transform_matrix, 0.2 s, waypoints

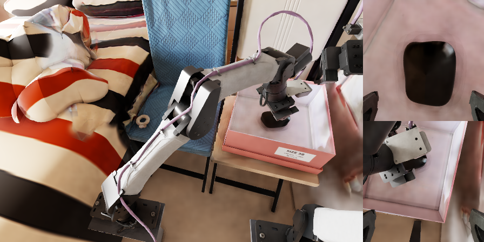R 282 -274 305, 46 0 -89, 1 -100 0, 90. L 399 -219 99, 29 -33 -90, -90 -40 -14, 89. Camera -82 -5 559, 63 19 -76, 18 -98 -10
right matrix: 0.887 0.008 0.462 0.282 0.007 -1.000 0.004 -0.274 0.462 0.000 -0.887 0.305; gripper: 0.090
left matrix: 0.312 -0.904 0.292 0.399 -0.852 -0.403 -0.334 -0.219 0.420 -0.145 -0.896 0.099; gripper: 0.089

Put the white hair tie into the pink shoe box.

left matrix: 0.266 -0.887 0.377 0.407 -0.809 -0.418 -0.413 -0.207 0.524 -0.195 -0.829 0.181; gripper: 0.090
